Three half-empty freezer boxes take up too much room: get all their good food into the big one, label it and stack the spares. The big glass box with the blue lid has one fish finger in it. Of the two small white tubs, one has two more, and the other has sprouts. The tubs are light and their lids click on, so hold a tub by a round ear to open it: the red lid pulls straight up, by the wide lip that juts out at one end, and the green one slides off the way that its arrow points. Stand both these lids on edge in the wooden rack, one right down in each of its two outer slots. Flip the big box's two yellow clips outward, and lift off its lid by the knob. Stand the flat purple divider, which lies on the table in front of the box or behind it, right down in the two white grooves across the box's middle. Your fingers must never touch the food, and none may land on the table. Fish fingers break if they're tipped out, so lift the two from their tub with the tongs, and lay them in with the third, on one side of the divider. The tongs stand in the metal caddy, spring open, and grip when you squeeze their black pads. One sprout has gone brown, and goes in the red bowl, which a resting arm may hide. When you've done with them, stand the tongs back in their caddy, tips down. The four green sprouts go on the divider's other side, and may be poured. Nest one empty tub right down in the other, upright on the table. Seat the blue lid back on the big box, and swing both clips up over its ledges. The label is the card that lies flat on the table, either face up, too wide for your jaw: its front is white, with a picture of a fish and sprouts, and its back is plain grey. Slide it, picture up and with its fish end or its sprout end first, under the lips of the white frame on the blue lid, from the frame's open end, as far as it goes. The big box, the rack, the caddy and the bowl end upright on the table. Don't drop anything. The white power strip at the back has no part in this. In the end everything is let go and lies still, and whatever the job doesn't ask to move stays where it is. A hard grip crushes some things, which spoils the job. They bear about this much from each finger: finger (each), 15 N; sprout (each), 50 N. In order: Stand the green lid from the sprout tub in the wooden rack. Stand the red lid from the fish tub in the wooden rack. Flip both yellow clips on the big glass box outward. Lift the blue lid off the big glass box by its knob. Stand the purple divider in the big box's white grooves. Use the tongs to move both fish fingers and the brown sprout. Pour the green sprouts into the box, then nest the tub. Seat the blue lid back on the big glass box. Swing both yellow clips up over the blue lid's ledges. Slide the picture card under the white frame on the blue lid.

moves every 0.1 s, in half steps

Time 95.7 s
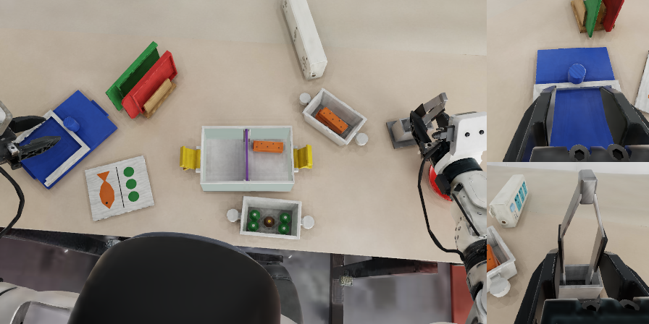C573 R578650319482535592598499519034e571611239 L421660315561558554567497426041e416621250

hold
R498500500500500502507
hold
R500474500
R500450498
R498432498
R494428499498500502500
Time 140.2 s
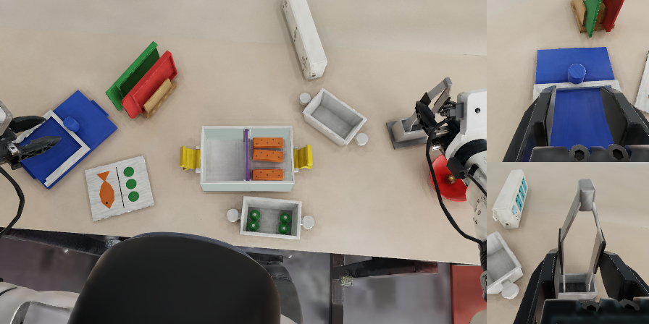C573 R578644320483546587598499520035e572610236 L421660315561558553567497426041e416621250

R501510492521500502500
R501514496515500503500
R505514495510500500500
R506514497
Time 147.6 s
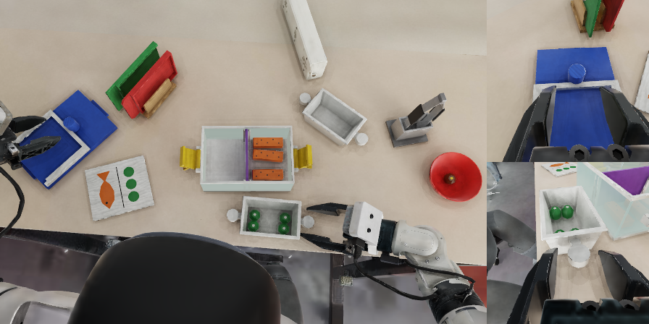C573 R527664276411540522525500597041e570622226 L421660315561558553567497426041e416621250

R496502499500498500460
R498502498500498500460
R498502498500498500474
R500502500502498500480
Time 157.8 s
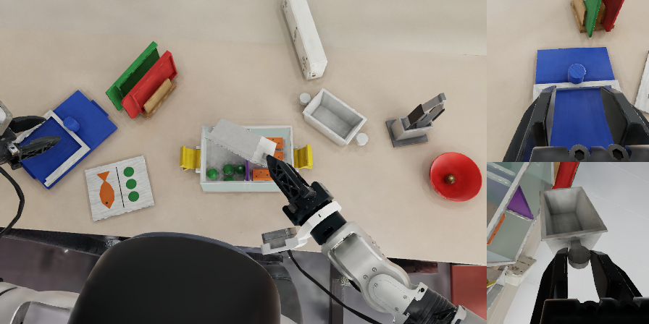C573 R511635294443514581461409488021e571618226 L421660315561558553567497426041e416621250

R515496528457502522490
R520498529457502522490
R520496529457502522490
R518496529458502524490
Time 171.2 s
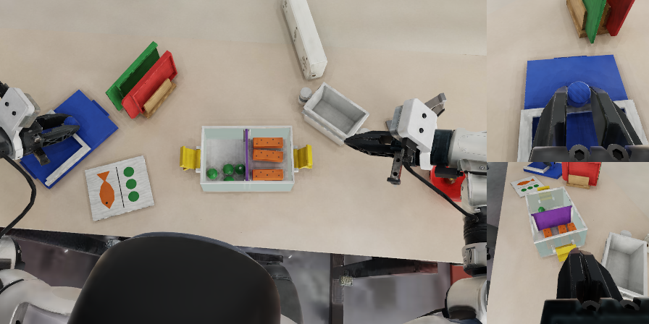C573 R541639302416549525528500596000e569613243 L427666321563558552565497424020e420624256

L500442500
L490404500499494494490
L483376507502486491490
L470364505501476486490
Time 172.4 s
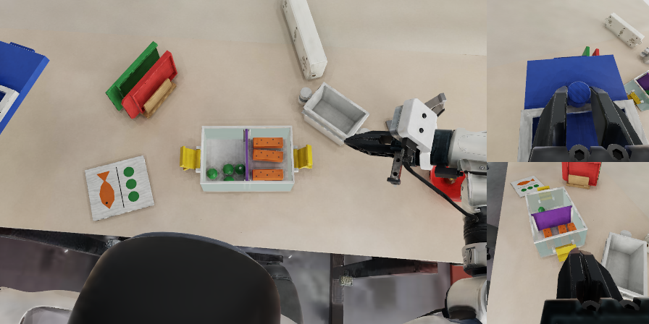C573 R541639302416549525528500596000e569613243 L421616319555552565583476449020e413599250

L564460492508510490490
L562472493509512492490
L568486492507514493490
L585490488508518490490
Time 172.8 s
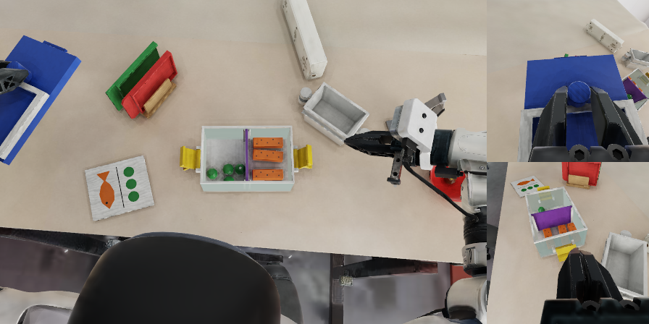C573 R541639302416549525528500596000e569613243 L433614317563547562577473442020e413602250

L563486490507514495490
L565488490507514495490
L570490491507514495490
L585494488507518493490
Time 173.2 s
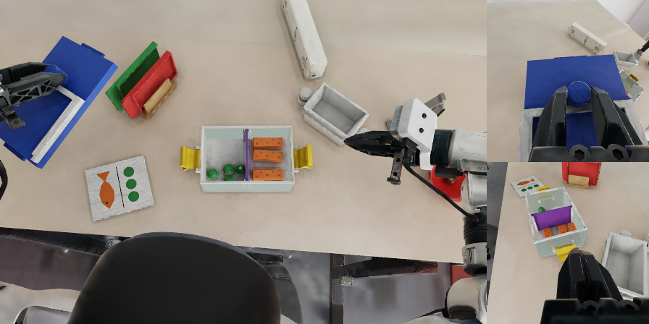C573 R541639302416549525528500596000e569613243 L446614316570543558571472435020e413607251

L563496490505514495490
L563498488503514495490
L569498489505514493490
L585498486504518491490
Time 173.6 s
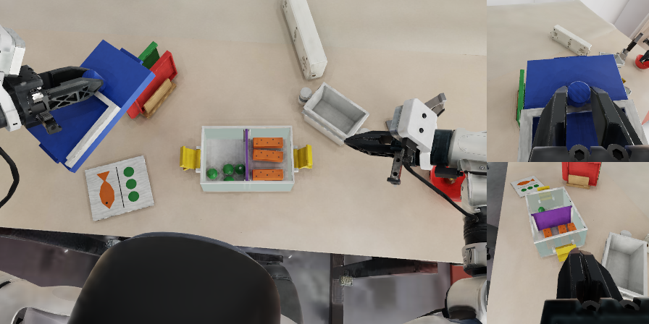C573 R541639302416549525528500596000e569613243 L458615314576539552564472429020e415611255

L561498489503514493490
L561498489503514495490
L568498492505514493490e509506517
L585498488504520491490e515512524
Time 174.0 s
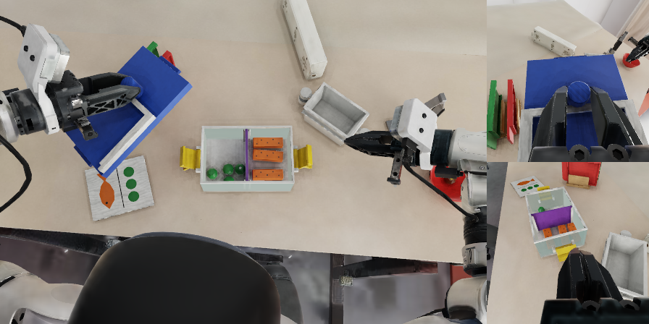C573 R541639302416549525528500596000e569613243 L470616312581537546557471423020e418615259

L564494492505514493490
L564492492504514491490
L570496491504514491490
L583494489506518489490
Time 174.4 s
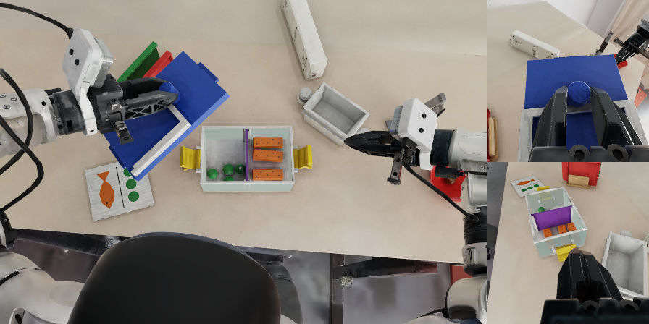C573 R541639302416549525528500596000e569613243 L482617311586533538548470418020e421617263

L561494491505512493490
L562496493505512493490
L568494494506514491490
L584494491506518489490
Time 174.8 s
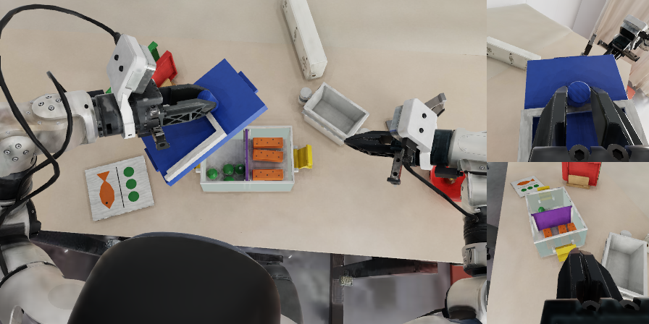C573 R541639302416549525528500596000e569613243 L495618308591529530539469413020e427621268

L558494497507510493490
L558500495508514497490
L564504496508518499490
L578508494509522496490
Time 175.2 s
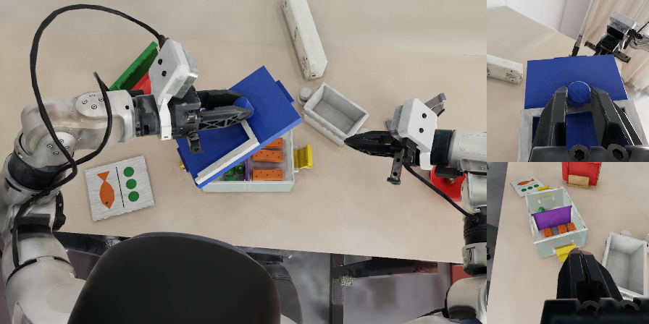C573 R541639302416549525528500596000e569613243 L507619306594526521529471409020e433623273

L562528497511526504490
L546544496513532514490
L522554498516536521490
L510558498517536523490
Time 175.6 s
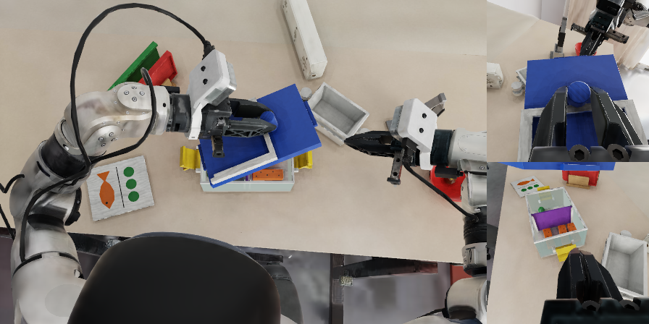C573 R541639302416549525528500596000e569613243 L514628304594534504512477403020e438622276

L500560498519534525490
L496554501518532523490
L496534503513522516490
L497526505510518512490
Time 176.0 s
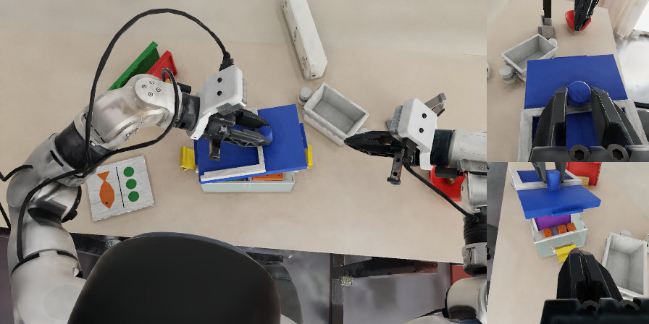C573 R541639302416549525528500596000e569613243 L513639303588546491498484401020e439620278

L499520504510516510490
L499518504512514508490
L501504504509510504490
L503500506508506501490
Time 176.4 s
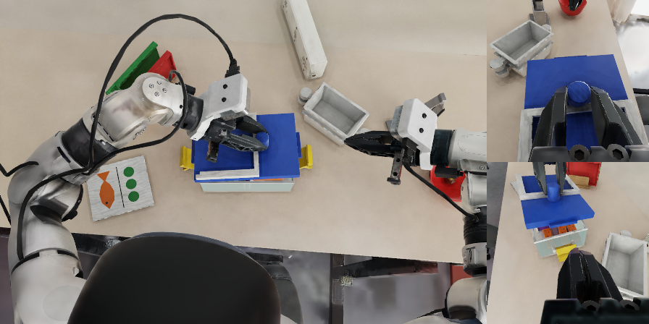C573 R541639302416549525528500596000e569613243 L512644302585552486492487401020e439620278

L503500506506502499490
L505500507506502497490
L503502506
L503504508
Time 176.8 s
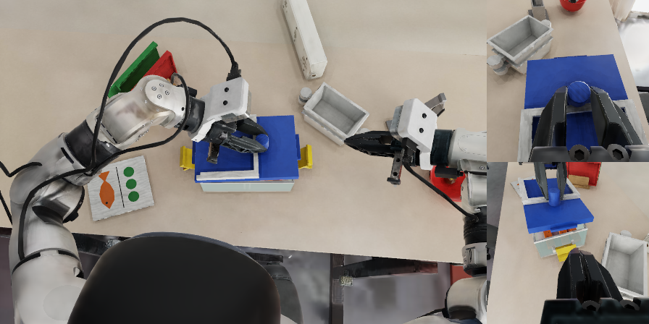C573 R541639302416549525528500596000e569613243 L512646303584552486491487401020e440621278

L503504506
L503496506
L503490506
L503486506
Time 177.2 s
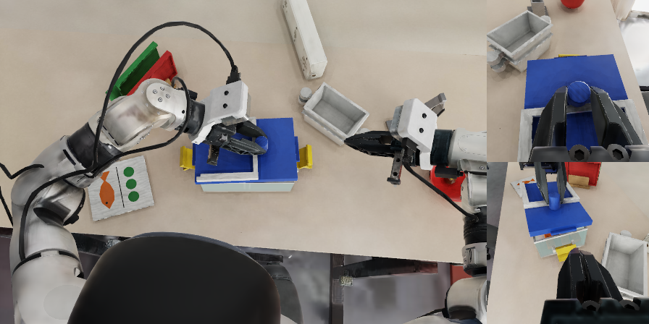C573 R541639302416549525528500596000e569613243 L512648302584552486491487401020e440622278

L503486506
L503486506
L503486506
L503488506
L503490506
L503492504
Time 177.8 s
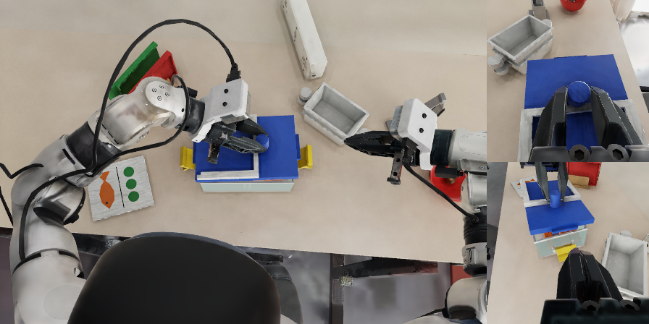C573 R541639302416549525528500596000e569613243 L513647303585551486491489401020e440621278

L502496502
hold
hold
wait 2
L496506501500502502490
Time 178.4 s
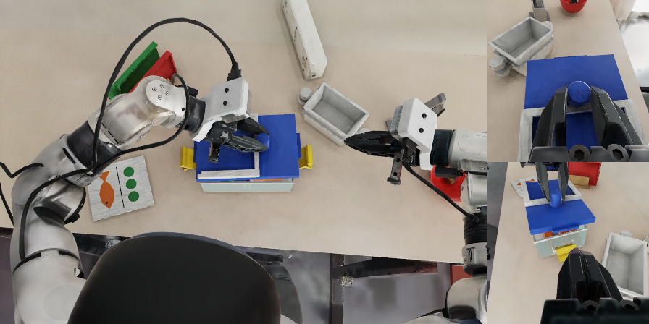C573 R541639302416549525528500596000e569613243 L513646303585551486491489401020e440621278

L492512503
L494514501
L494516499500502502490
L499516494
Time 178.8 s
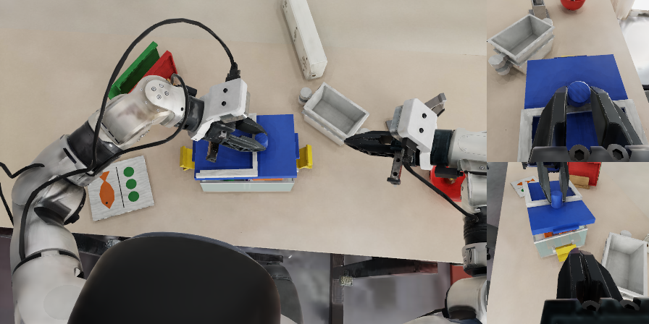C573 R541639302416549525528500596000e569613243 L512647304585552486490490401020e440622278

L504512491
L508510488
L508512486
L506514487503500504490
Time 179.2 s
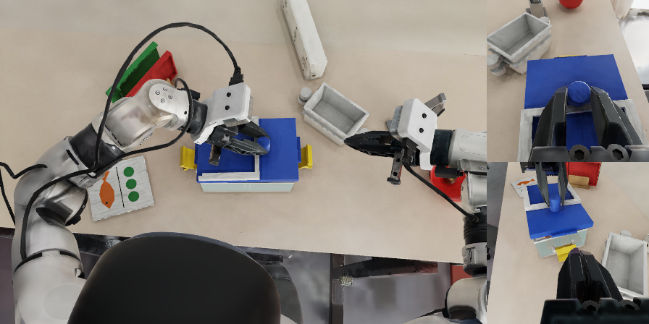C573 R541639302416549525528500596000e569613243 L513649303584552486489490401020e440622278

L502516491505500507490
L502516491507502507490
L502516491507502507490
L503514493509500506490
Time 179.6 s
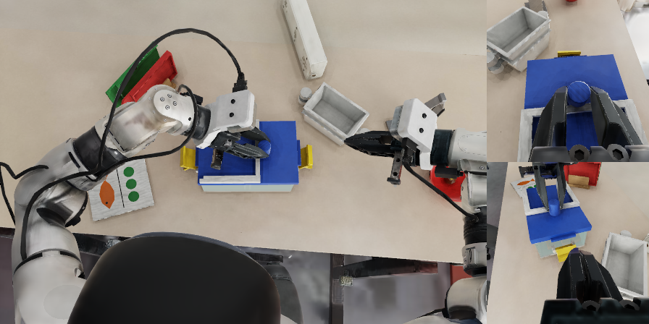C573 R541639302416549525528500596000e569613243 L514651302582555488490494401020e440622277

L503516493509500506490
L501512494505500505490
L501508494
L499506494
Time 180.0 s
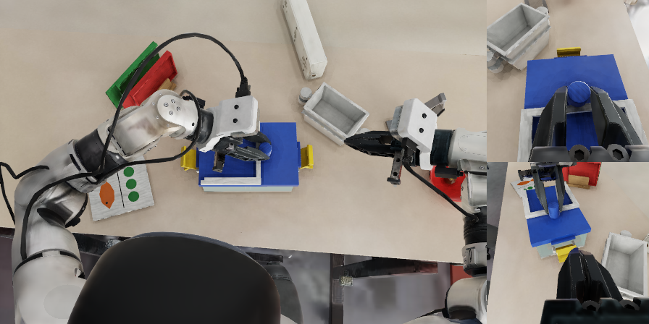C573 R541639302416549525528500596000e569613243 L514652301581558490490497401020e440623277

L499506496
L499504496
L499504496
L499504496
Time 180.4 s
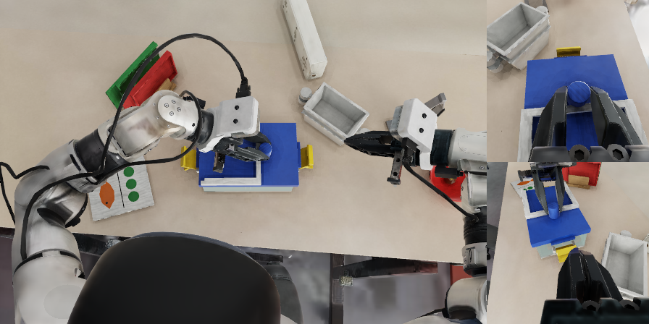C573 R541639302416549525528500596000e569613243 L514652301581558490490497401020e440623277

L500504498
L500504498
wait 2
R502526500 L500502498500500500522
R504552499500504502500 L500502498500500500522
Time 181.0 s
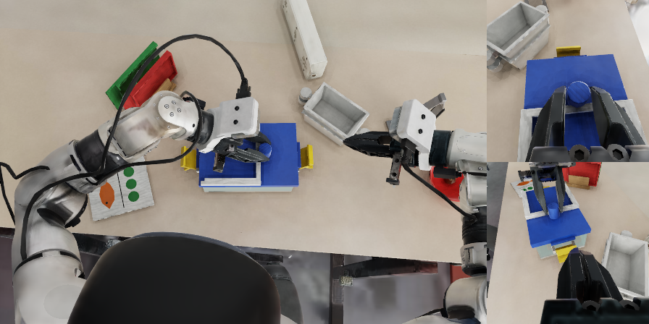C573 R541641302416548525528500596000e569615243 L514652301581558490490497401030e440623277

R508570501 L500502498500500500518
R508574501498506500500
R506548501 L486478503
R506528497 L470458503
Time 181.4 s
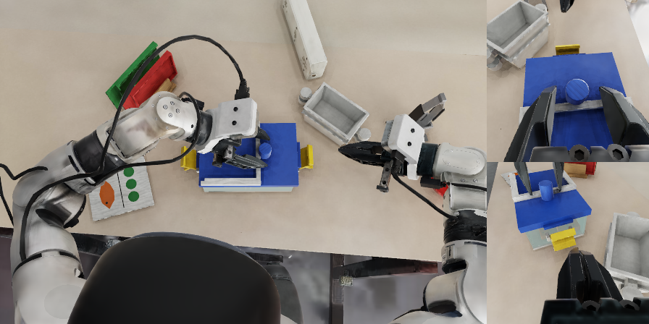C573 R542651303416546528531500595000e566620245 L512651301580559490490497401040e439622277

R503510495 L450448507500500498460
R501508496 L440448507499500496460
R499506496 L428468509499498492473
R499506496 L424484508498498490494
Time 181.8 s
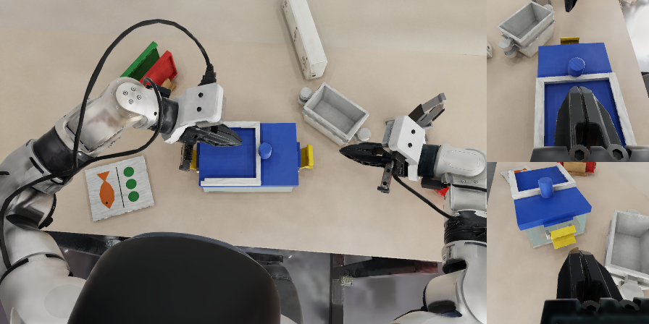C573 R542651303416547528531500595000e566620245 L501645303581558491491497400000e431618274

R500506498 L423494510500498490500
L421494514502496489500
L419498515502496489500
L419498515502494489500
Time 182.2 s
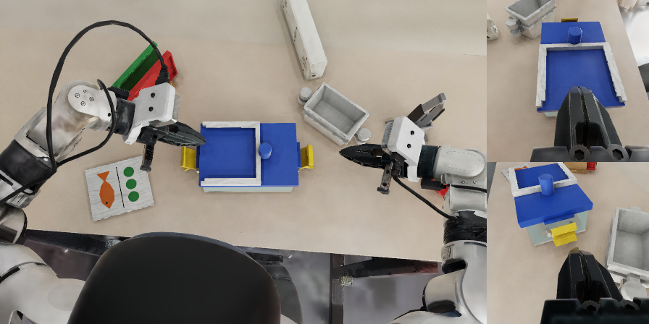C573 R542652302416548527531501595000e566620245 L487647304584554492493496400000e424617267

L448494514503496493500
L450504507502494491500
L451516501500494490500
Re504488501 L443522498500492490500
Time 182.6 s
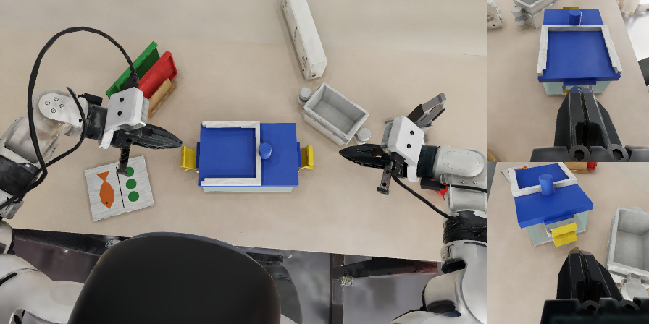C573 R542652302416548527531501595000e566620245 L479649304586551493495495400000e421618263

Re505488503 L453514500502494491500
L468506504503496493500
L476506502503496495500
L478510500501496496500
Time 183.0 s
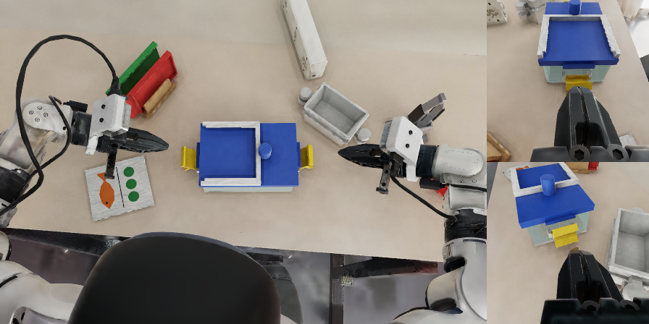C573 R542652302416548526530501595000e567619245 L473652303588547495496497400000e420619260

L479512496499496496500
L480510500499494496500
L484508499499496496500
L484508501499496496500
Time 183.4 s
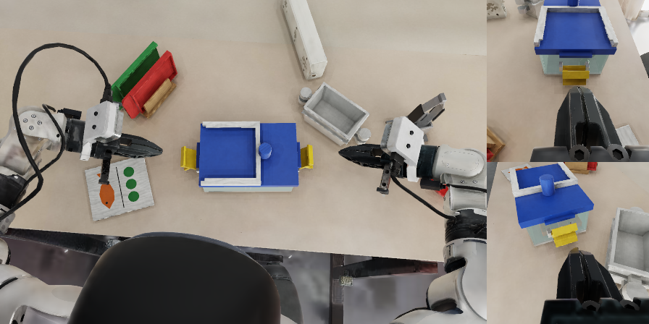C573 R542652302416547527531501595000e567619245 L470654302589546496497497400000e419620258

L484508501499496496500
L484508499499496496500
L488504500
L492500501
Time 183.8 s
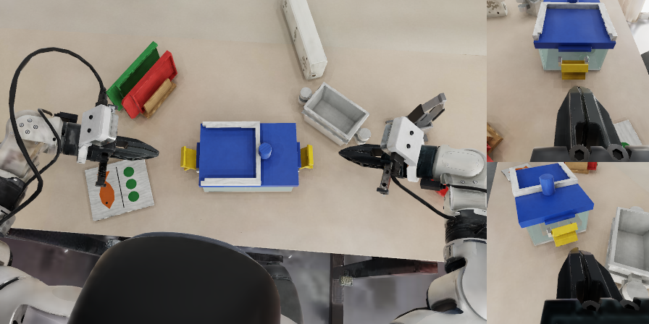C573 R542652302416548527531501595000e567619245 L469655302590544497498497400000e419621257

L494500501
L496500501
L496500501
L496498503
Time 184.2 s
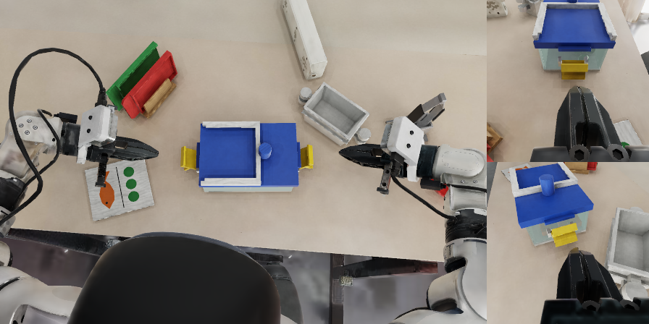C573 R542652302416548527531501595000e567619245 L469655302590544497498497400000e419621257

L496498503
hold
hold
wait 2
R482514499 L516518499
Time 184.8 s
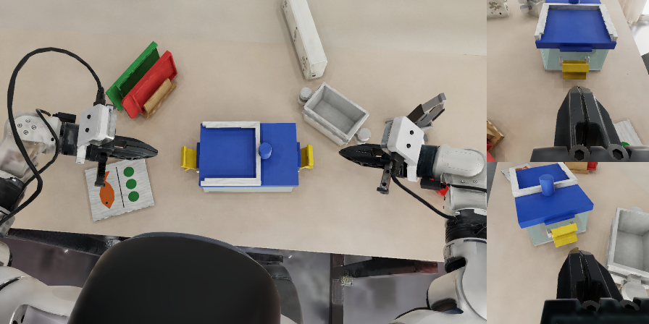C573 R542652302416548527531501595000e567619245 L469655302590543498499496400000e420622257

R465528498502498500500 L535536500
R455534496 L544538498
R454534494 L542530498
R460522495 L536510497
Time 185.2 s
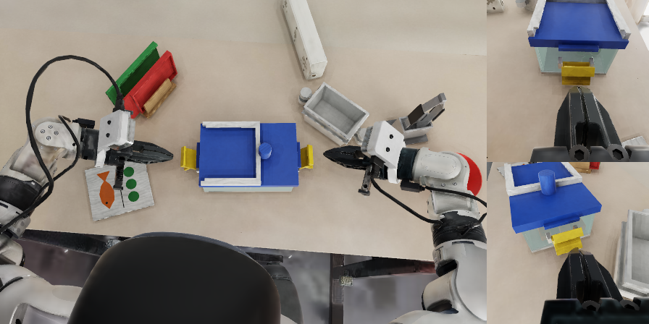C573 R536656303416547528531499595000e566621245 L475660302590543498500496400000e422625258

R464514494 L534500498
R468504494 L528490497
R475500495 L524486498
R479498494 L526484497
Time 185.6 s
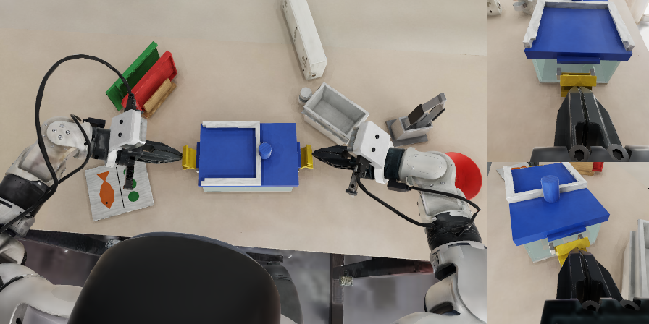C573 R532656303417547528531498595000e567620244 L478659302590544498500496400000e422625259

R474498493 L526482499
R474498491 L528484499
R474498493 L526488497
R482502493 L520492496
